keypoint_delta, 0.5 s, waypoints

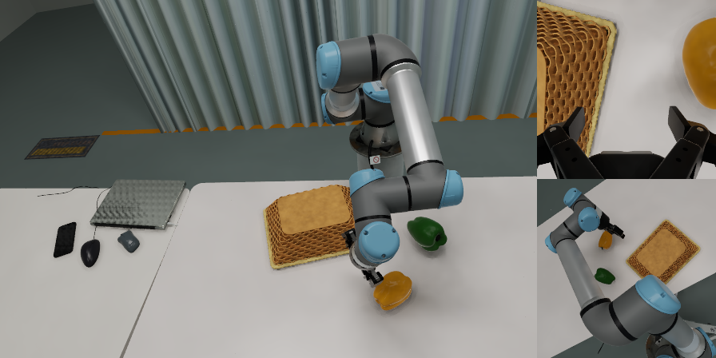R 50 930 579, -11 89 43, 36 44 -82, 89. Camera 1039, -15 70 70, 98 20 0

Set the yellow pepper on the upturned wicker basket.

R567498497506575396549478394
